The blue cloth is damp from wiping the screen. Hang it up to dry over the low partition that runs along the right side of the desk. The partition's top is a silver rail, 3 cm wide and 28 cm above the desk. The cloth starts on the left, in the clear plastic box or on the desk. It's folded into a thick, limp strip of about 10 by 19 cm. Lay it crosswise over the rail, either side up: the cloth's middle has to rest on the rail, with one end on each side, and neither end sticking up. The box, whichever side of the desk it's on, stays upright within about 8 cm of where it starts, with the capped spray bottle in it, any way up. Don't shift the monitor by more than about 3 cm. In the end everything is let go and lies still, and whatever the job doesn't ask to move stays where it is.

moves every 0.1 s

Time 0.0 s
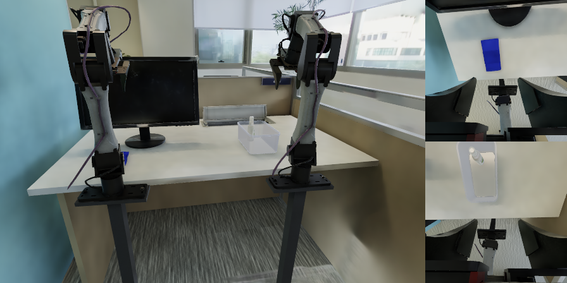C521 R579531495492589546599502513087 L404531473495590543599500511087

L499510496499492498492
L499519491499485495492
L499526487499478493486
L498522485501474494491
L497518486504471495486
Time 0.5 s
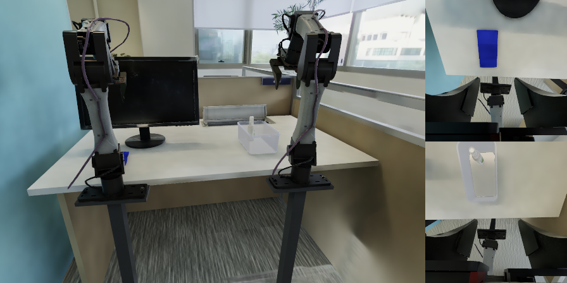C521 R579531495492589546599502513087 L405541469496593536597495524072

L496518487504470495491
L496520488503469494486
L495521489503469494491
L495521489502469494487
L496521488502470494491
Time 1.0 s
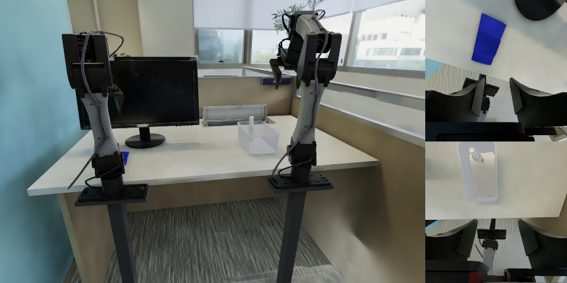C521 R579531495492589546599502513087 L405554463491595531581488558050

L496520489502470494486
L496520489502470495491
L496520489502469495487
L496520489502469495491
L496522488502470494492
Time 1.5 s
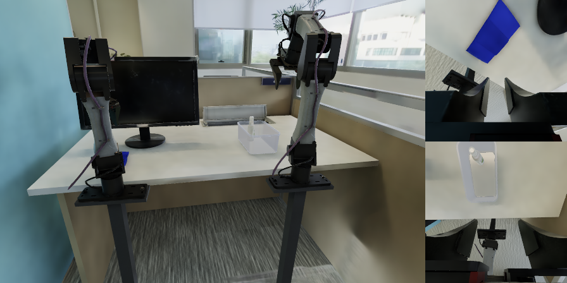C521 R579531495492589546599502513087 L404564458490596525555484582031

L496524487503470493500
L496527486505471492500
L498527487506471491500
L499526489508472491500
L501524493509473490500
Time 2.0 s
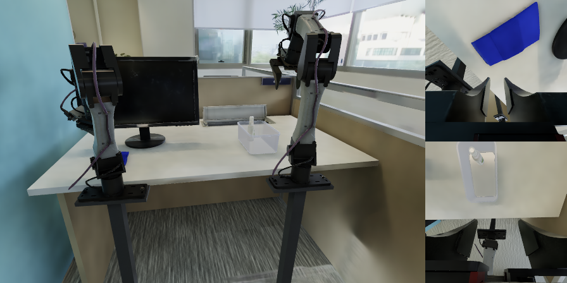C521 R579531495492589546599502513087 L402576451489597521525482595029

L502514498508481493500
L502511500508483493500
L502510501508484493500
L502513497507483493500
L504508498506488494500
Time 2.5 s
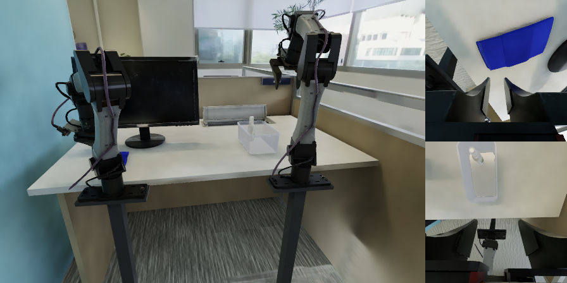C521 R579531495492589546599502513087 L402585447491597524499476597029

L503505500506490495500
L503503501506491495500
L503505500505491495500
L504505499505491495500
L504505499505491495500
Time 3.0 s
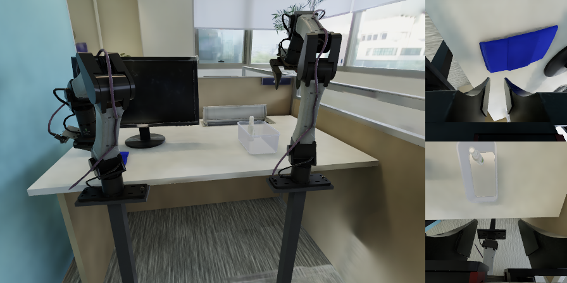C521 R579531495492589546599502513087 L401588446492596525489474596029

L504504499505491495500
L504503500504492496500
L504501501504495497500
L504499502504496497500
L504497502503497498500
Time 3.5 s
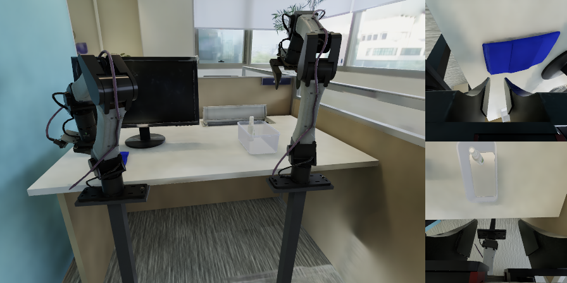C521 R579531495492589546599502513087 L401590445493596526482473595029

L504497502503498498500
L504497502503498498500
L504497501503498498500
L504498501502499498500
L504499500
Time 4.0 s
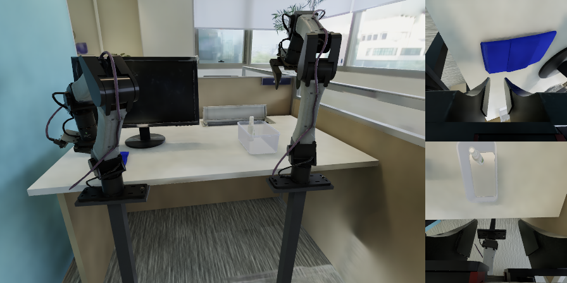C521 R579531495492589546599502513087 L402590446493596529481470594029

L503500499
L502500499
L502501498
L502501498
L501501498
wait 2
L500512498500499500500
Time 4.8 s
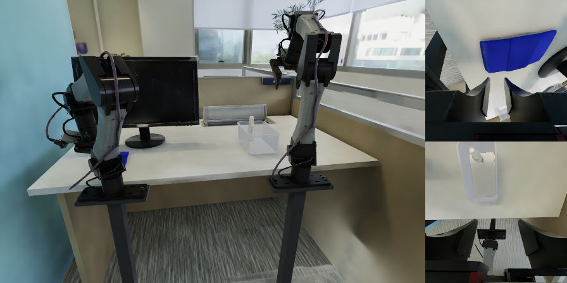C521 R579531495492589546599502513087 L402590446494596529480470593029

L500522497
L499528497500498500500
L494517503502498502500
L491513507503499503500
L491512508503500503500
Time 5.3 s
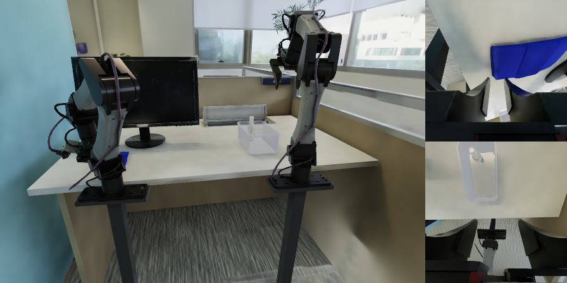C521 R579531495492589546599502513087 L404598444495596527477473593029

L494514506
L494510505
L494508506
L494509504
L495511503
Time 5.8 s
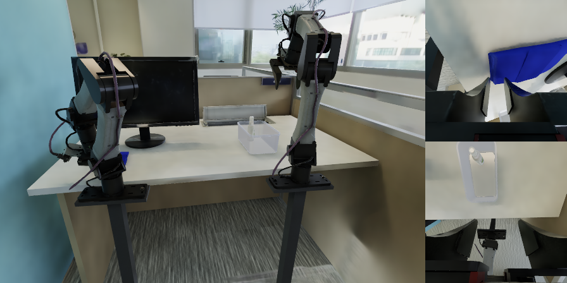C521 R579531495492589546599502513087 L403601445495595530478470593029

L496513501
L496513500
L496512499
L496511498498499502500
L496510498497499502500
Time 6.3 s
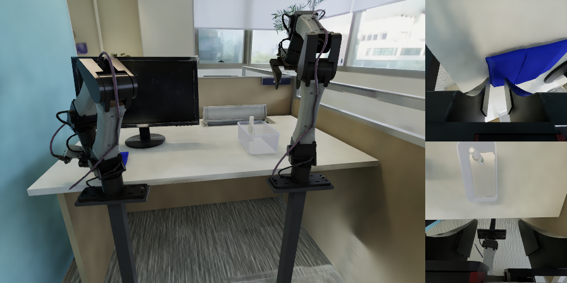C521 R579531495492589546599502513087 L403602446495595532478467592029

L496509497497499502492
L496509497497499502492
L496509497497500502493
L496509496496500502495
L497509495496500502500
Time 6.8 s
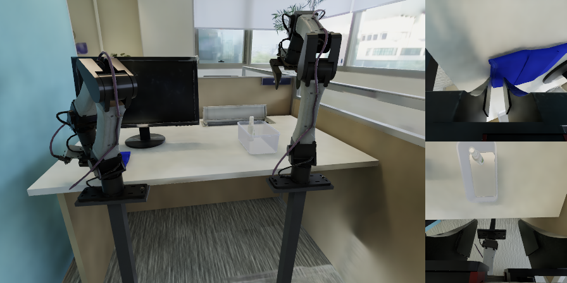C521 R579531495492589546599502513087 L403602447495594533477467592024

L497509495496500502500
L497509495496500502500
L497509495496500502491
L497509495496500502491
L497509495496500502492
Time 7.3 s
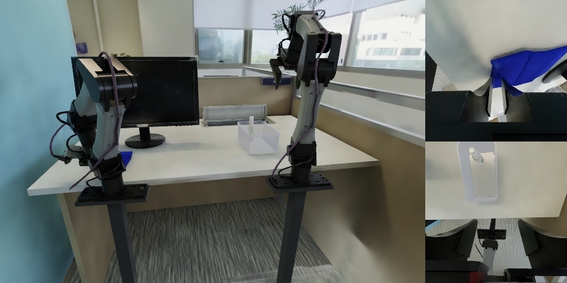C521 R579531495492589546599502513087 L403602447495594534477466591018

L497509494495501502500
L497509493495501502500
L497509493495501502500
L497509493495501502492
L497509493495501502492
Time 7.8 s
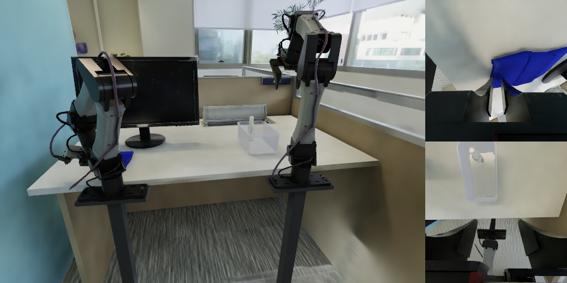C521 R579531495492589546599502513087 L403602447495594534477466591013

L498508493495500502493
L497508493495500502500
L497508493495500503500
L497508493495500502500
L497507493495500503500
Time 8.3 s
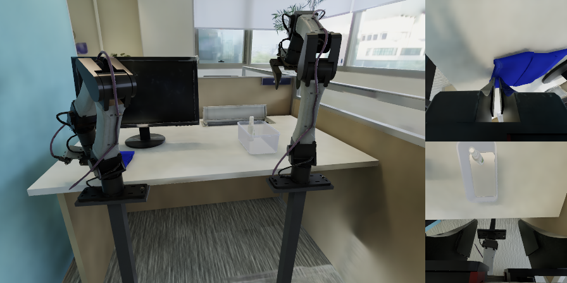C521 R579531495492589546599502513087 L403603447496594534477466591008

L497507493495500503492
L497507493495500503492
L497507493495500503500
L496507492495500503500
L496507492495500502500
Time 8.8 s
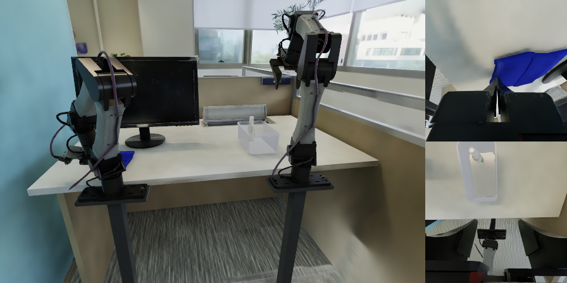C521 R579531495492589546599502513087 L403603447495594534477466591000

L497507492495500502500
L498507493495500502500
L497506493495500503500
L497506493495500503500
L497506493495500502500
L497506492495500502500
L497506492495500503500
L498506493495500503500
L498506493495500502500
L497507492495500502500
L498494498492503502514
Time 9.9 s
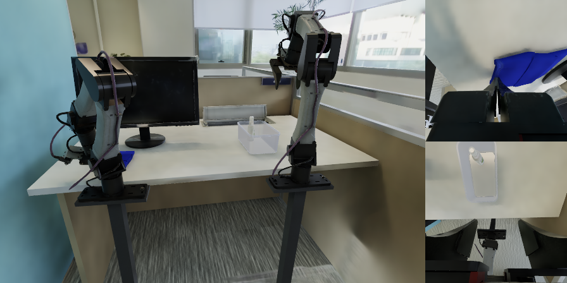C521 R579531495492589546599502513087 L403603447495594534477466591000

L499480506490507502513
L496474511485513502526
L495473512483516500516
L497480507487511499510
L500488499492507499500
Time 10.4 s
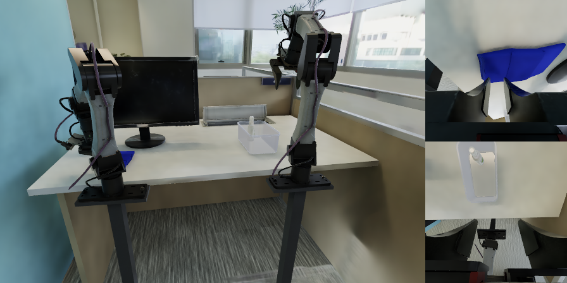C521 R579531495492589546599502513087 L401597453498598521490479597027

L504494493495504499500
L504494494496503499500
L502494497497502500500
L502494498
L501494501
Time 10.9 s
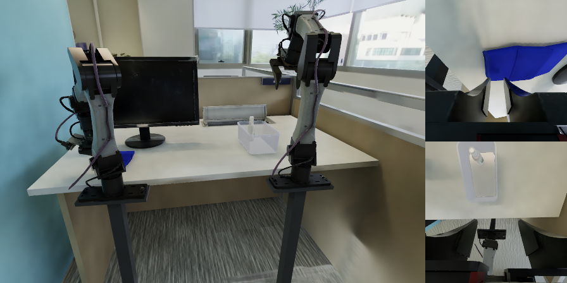C521 R579531495492589546599502513087 L402597451500599516491484598027

L499495502
L499497501
hold
hold
hold
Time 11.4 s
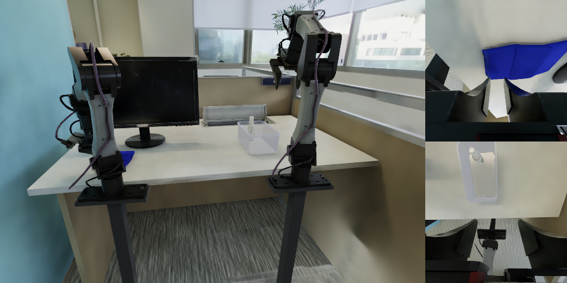C521 R579531495492589546599502513087 L402595451499599516493484598027

hold
L501506500502502500500
L502512499502503500500
L503515498502504500500
L503518498503503500500
L501517500503502500500
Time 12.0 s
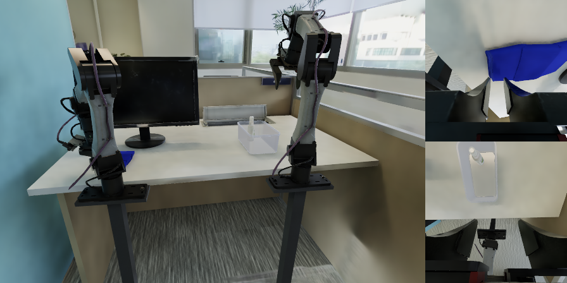C521 R579531495492589546599502513087 L403598449500599515496485599027

L500516501503502500500
L499512503503501500500
L499513502503500500500
L499514501
L500516500
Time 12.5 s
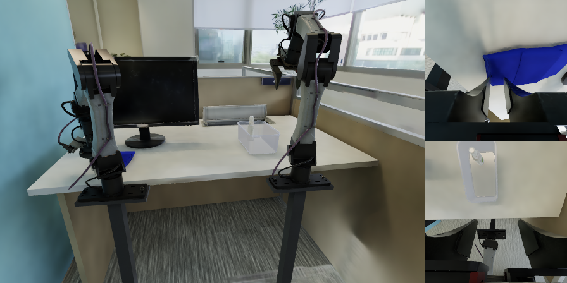C521 R579531495492589546599502513087 L402601450499599517498483599027

L500514499
L501511499
L502511498
L502511498
L502510498
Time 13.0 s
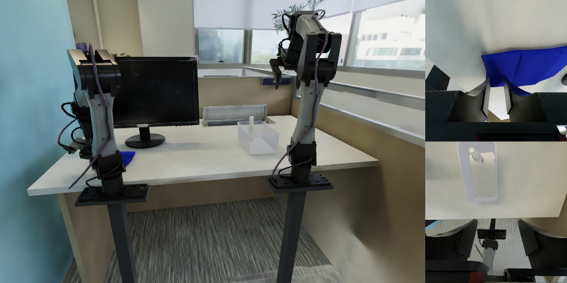C521 R579531495492589546599502513087 L402601450499599517498483598027

L502510498
L502510498
L502509498
L502509497
L502509497
L502509497
L502509498
L502509498
L502509498
L502508497500500499494
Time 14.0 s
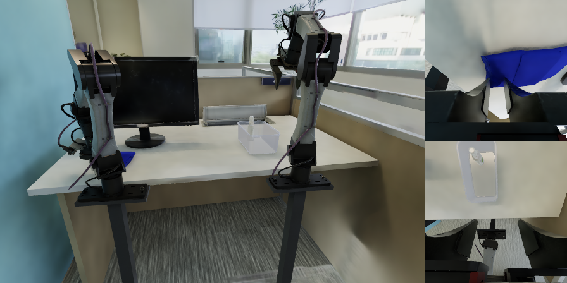C521 R579531495492589546599502513087 L402602450500598518498482598027

L502508497500500499493
L502508497500500499494
L502509497499500499495
L502509497
L502509497
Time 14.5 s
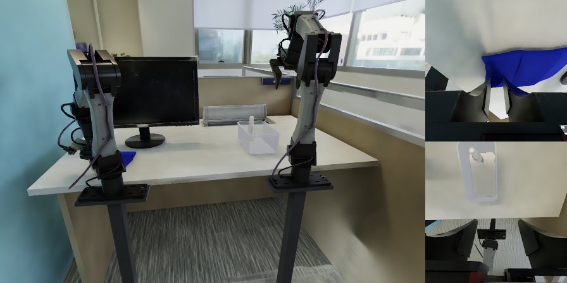C521 R579531495492589546599502513087 L402602450500598519498481598025

L502508496499500499507
L502508496499500499490
L502508496
L502508496
L501509495498500500493
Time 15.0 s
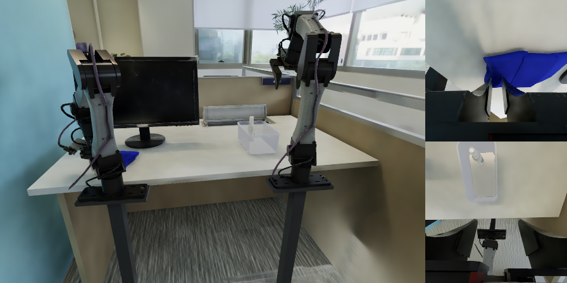C521 R579531495492589546599502513087 L403602451501598519498481598019

L501509495498500500495
L502509494
L501509494
L501509494498500500490
L501509494
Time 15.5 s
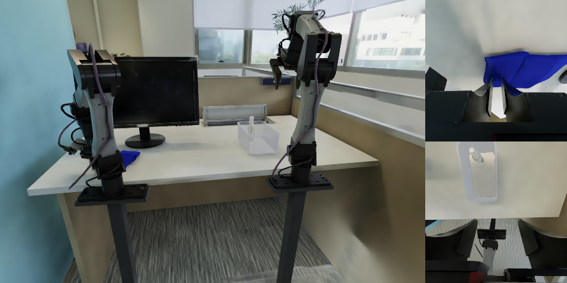C521 R579531495492589546599502513087 L403602451501598520498480598017

L501509494498500500492
L501509493
L501509493497500500500
L501509492497500500500
L501509492497500500500
L501509493497500500493
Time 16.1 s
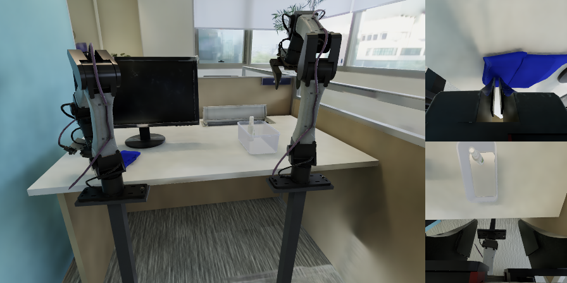C521 R579531495492589546599502513087 L403602452501598521498479598005

L501509493497500500493
L501509492497499500500
L501509492497499500500
L501509492497499500500
L501508492496499500500
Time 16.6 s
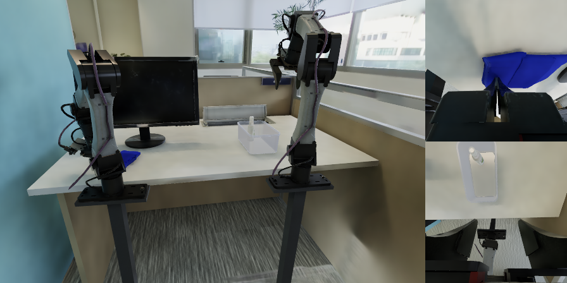C521 R579531495492589546599502513087 L403602452501598522498478598000

L501508492496499500500
L501508492496499500500
L501508492496499500500
L501508492496499500500
L501508492496499500500
L501508492496499500500
L501508492496499500500
L501508492496499500500
L499496494499500500500
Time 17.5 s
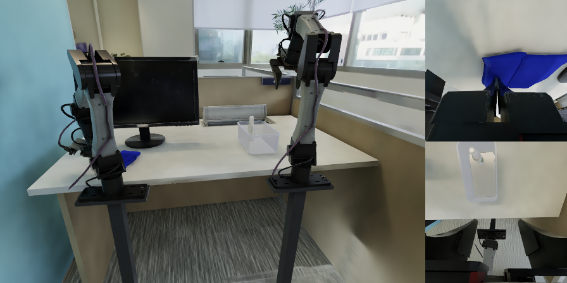C521 R579531495492589546599502513087 L403602452501598522498478598000

L496484496502501500500
L493482494506503500500
L491482494510504500500
L492484496513505500500
L499487501511506499500
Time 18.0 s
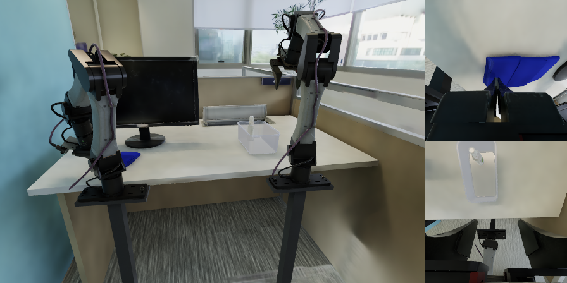C521 R579531495492589546599502513087 L397599448498596526499473596000

L503489502512507498500
L504490502512507497500
L502490500514506497500
L501489501514506498500
L503490503513506498500
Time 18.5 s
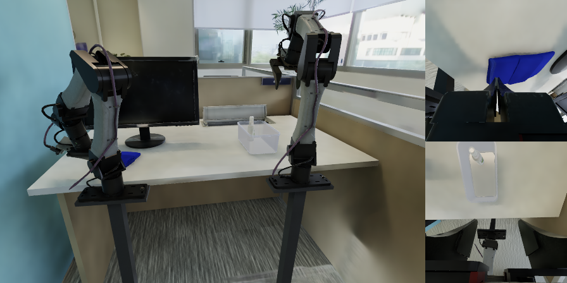C521 R579531495492589546599502513087 L395598446501594535502465594000

L505490506511505499500
L506491507508504499500
L506492507507503499500
L505492507506502499500
L505493507506501499500
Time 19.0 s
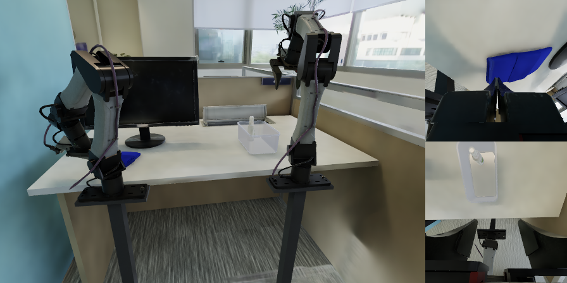C521 R579531495492589546599502513087 L396597447502592539506461592000

L504494505505501499500
L504496503503500498500
L502498502
hold
hold
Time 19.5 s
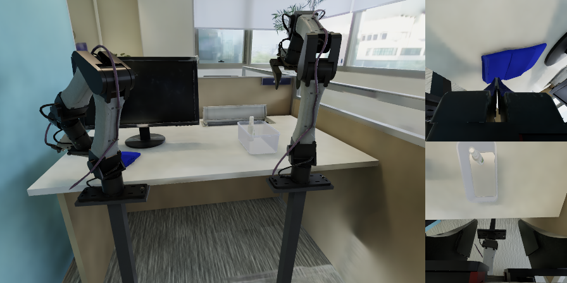C521 R579531495492589546599502513087 L397595448503590543506457590000

hold
hold
L502503496506503499514
L503505492512507498509
L506508490517512498515
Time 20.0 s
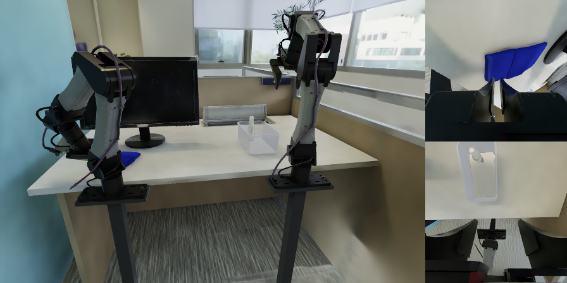C521 R579531495492589546599502513087 L397596445506588548504452588011

L507507492521516499507
L507509497520517500511
L506510499519516502506
L504507502514513504500
L500508504510509505500
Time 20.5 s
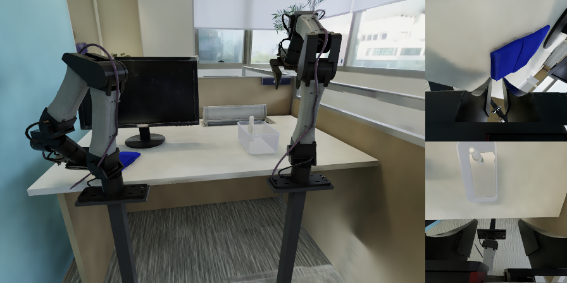C521 R579531495492589546599502513087 L400599442517577561512437576022

L498508505506506505500
L498511505504504504500
L498512503502503504500
L497512505501502504500
L498511507501502504500
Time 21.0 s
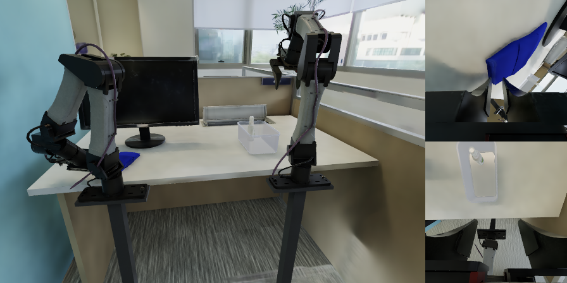C521 R579531495492589546599502513087 L400601444517574565514433573022

L498510506500502503500
L498509504
L497509501
L497509500498500502500
L497509500498500503500
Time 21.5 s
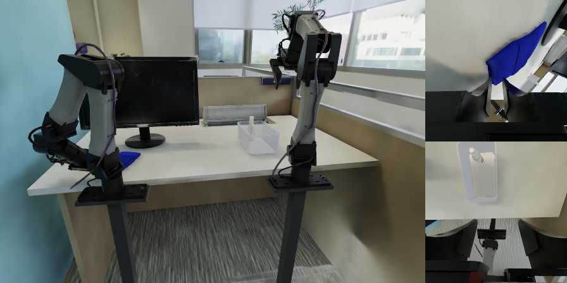C521 R579531495492589546599502513087 L401601445518573566514432572022

L497508500498501503500
L497508499498501503500
L497508499498501503500
L497508499498501503500
L497508498501501502500
L497508498504501501500
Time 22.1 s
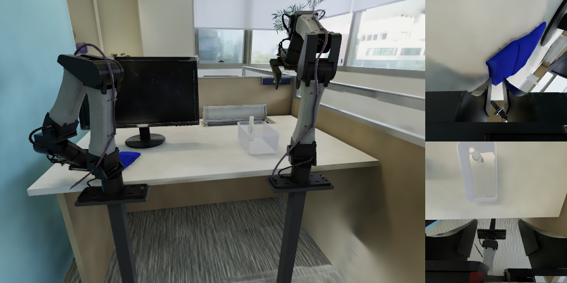C521 R579531495492589546599502513087 L401601446518572567513431571022

L497508497507501501494
L498508497509502501494
L498508497506503503491
L498508498504503505494
L498509497501503506493
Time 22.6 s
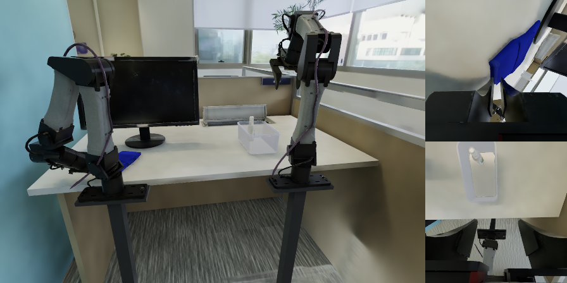C521 R579531495492589546599502513087 L401602446520564574510424564012

L497509496499503505495
L497510496498502505489
L496510496498502505493
L496508496498502504500
L497507496498501504500
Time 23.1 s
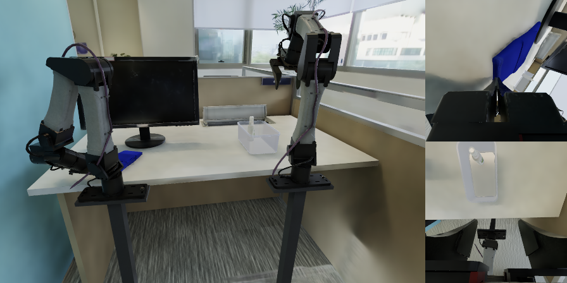C521 R579531495492589546599502513087 L401603446520564574512423563000

L497507496498501504500
L497507496498501504500
L497506496498501504500
L498506497498501503500
L498505497497501502500
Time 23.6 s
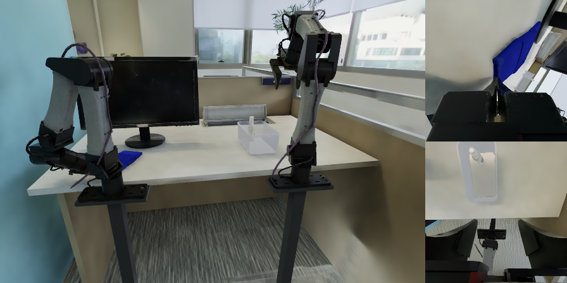C521 R579531495492589546599502513087 L401603445519564574513423563000

L498505497497501502500
L498505497497501502500
L499497498493501503514
L499489498489502504513
L498488498483502506524
L498490497477502505514
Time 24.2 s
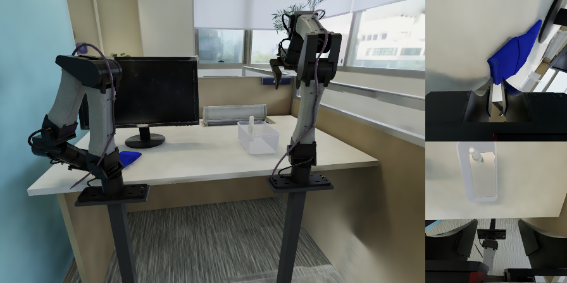C521 R579531495492589546599502513087 L400601446517571569522429567020

L499495497478499502515
L500500496480497500508
L500503495486495498505
L500503496491495497500
L500505496493496498500
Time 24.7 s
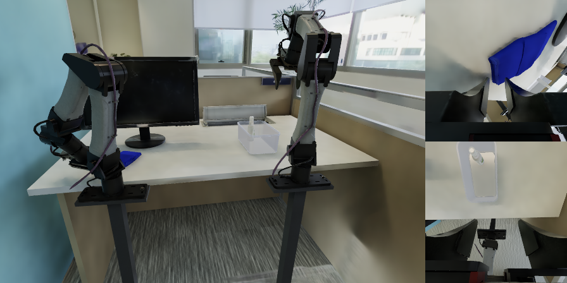C521 R579531495492589546599502513087 L400602446516581557524441577032

L500505496494497498500
L500505497495498498500
L501504496495498498500
L501503496495498499500
L501503496495498499500
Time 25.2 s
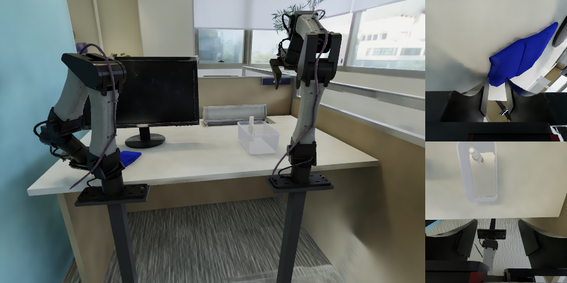C521 R579531495492589546599502513087 L400602446516581557523441577033

L501503496495498499500
L500503496495498499500
L501503496495498499500
L501503496495498499500
L500505497489498501500
L500507497484498502500
L499509497479498504500
L498511494475497506500
L497512491473496507500
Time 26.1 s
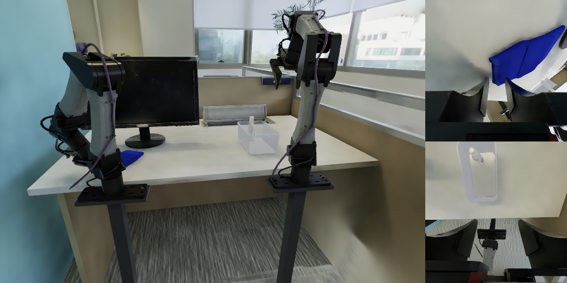C521 R579531495492589546599502513087 L401602448516586549526449582034

L496514488471495507500
L495514484475494506500
L495514483480494505500
L495511484486494503500
L495509485488495504500
